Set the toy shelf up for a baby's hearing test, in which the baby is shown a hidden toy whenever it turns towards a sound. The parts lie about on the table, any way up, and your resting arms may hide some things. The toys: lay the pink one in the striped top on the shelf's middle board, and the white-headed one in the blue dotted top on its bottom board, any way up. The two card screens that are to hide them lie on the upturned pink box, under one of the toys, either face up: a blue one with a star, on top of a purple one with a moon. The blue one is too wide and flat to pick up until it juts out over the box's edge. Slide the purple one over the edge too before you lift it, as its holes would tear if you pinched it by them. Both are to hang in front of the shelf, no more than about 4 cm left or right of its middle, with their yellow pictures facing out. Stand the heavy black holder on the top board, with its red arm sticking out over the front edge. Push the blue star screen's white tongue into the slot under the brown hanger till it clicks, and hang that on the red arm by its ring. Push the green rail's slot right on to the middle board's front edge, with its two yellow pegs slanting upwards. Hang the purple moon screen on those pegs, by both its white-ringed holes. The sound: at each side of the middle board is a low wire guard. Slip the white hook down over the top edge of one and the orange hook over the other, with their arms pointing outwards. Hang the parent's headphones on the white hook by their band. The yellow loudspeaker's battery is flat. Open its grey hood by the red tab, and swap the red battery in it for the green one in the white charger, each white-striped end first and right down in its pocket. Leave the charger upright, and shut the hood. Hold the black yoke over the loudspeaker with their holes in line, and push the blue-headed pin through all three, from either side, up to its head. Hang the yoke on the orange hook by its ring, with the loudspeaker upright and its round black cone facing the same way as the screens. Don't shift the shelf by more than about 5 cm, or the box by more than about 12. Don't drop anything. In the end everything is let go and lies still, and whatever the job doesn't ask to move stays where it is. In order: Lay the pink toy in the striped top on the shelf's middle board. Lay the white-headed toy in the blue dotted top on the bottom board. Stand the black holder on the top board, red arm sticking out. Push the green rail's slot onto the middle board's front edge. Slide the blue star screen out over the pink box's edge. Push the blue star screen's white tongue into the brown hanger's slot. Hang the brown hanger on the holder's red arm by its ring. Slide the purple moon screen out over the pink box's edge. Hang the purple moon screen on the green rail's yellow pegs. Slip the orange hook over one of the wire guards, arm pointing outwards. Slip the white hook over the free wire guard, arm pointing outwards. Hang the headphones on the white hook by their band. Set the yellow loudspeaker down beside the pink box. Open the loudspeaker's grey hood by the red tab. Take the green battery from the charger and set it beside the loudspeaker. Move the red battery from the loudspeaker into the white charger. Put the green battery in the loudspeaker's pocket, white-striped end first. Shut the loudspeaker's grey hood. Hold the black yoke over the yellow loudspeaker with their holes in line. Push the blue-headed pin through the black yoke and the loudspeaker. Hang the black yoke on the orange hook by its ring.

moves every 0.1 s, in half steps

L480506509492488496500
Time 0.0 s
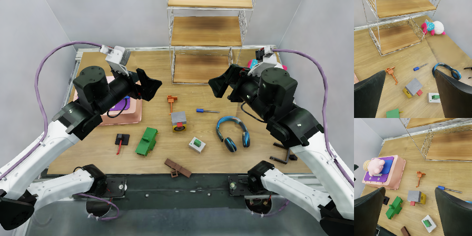C561 R532634355457524587584546528082 L479635361559512580580475445082

L459510518484474491500
L443518527477464489500
L430520535471454487500
L424510532469452484500
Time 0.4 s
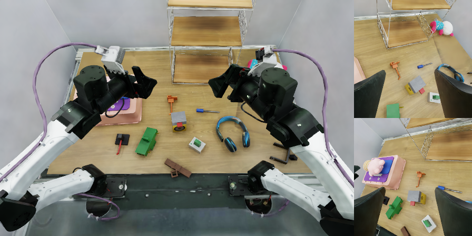C561 R532634355457524587584546528082 L474639364550518585585469457082

L424498530471450483500
L422480530473450481500
L422470530475450481500
L423468528475450481500
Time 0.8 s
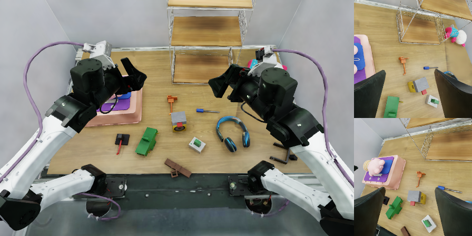C561 R532634355457524587584546528082 L462641369530531590590458485082

L423472526475450483500
L423476522473450483500
L423480522473450483500
L421480520473450483500
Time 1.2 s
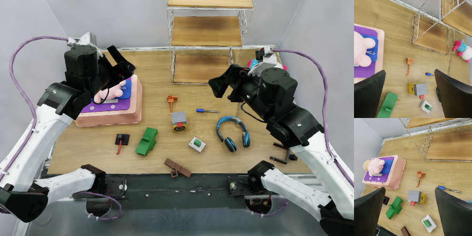C561 R532634355457524587584546528082 L452639373512541590587452510082

L421482518473450483500
L421486516473450485500
L423490516473450485500
L423496514473450485500
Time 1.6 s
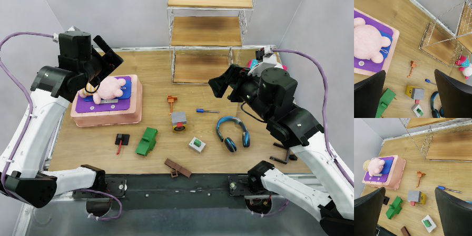C561 R532634355457524587584546528082 L442638377496554584579450536082

L423502514471450485500
L423508512471450485500
L423512512473450487500
L423524510473450487500
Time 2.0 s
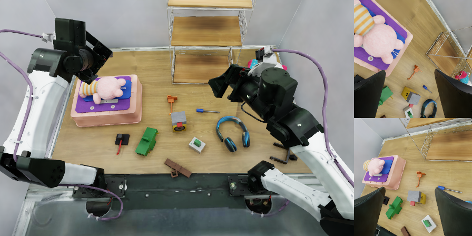C561 R532634355457524587584546528082 L432641381483566573565452559082

L423530510473450487500
L423540510473450487500
L425546512475450489500
L429556509475454489500
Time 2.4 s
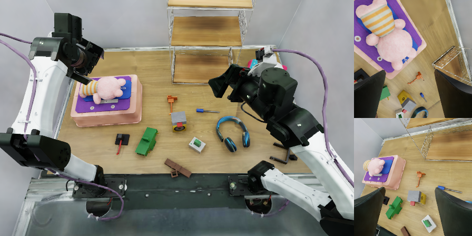C561 R532634355457524587584546528082 L422650383473578556547459578082

L436560507477456489500
L446548505482464491500
L450552508484466493500
L454556508484468493500
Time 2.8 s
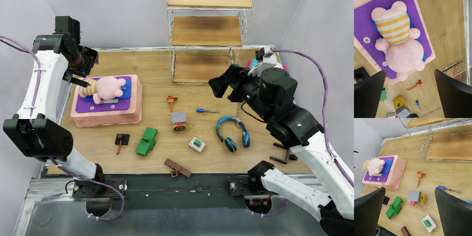C561 R532634355457524587584546528082 L415659385469585543531466589082

L454562508482468493500
L462552502486474495500
L468548500488478495500
L472540499490480498500
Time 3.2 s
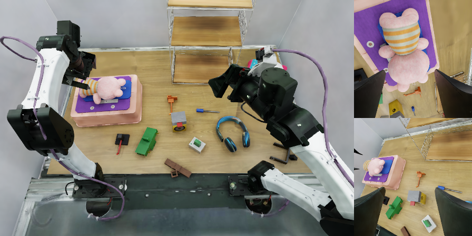C561 R532634355457524587584546528082 L410667386467588534521471594082

L472536503492482498500
L474538505492484498500
L476534503494486500500
L480526505496486500500
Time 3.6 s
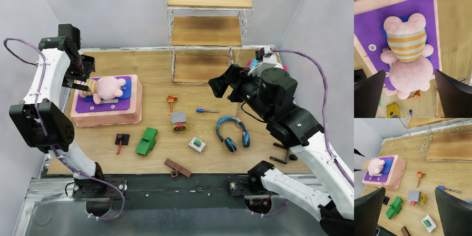C561 R532634355457524587584546528082 L408672386467590529515475596082

L480520505498488500500
L480520507498488500500
L478522505498488500500
L480520503496488500500
